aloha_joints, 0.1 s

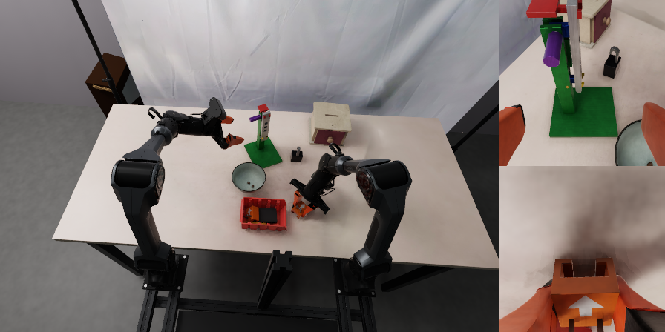R joints 16 112 -52 29 51 39, 229 -148 19, -29 31 -91, -72 -70 0, 39. L joints -5 106 -73 -71 56 105, 425 100 215, 34 -79 -50, -92 -40 1, 90. Camera -193 48 943, 54 0 -84, 2 -100 2
[-0.080, 1.858, -1.281, -1.243, 0.978, 1.830, 0.90, 0.284, 1.962, -0.906, 0.500, 0.893, 0.674, 0.39]

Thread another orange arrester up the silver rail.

[-0.080, 1.858, -1.281, -1.243, 0.978, 1.830, 0.90, 0.284, 1.888, -0.927, 0.468, 0.973, 0.726, 0.00]
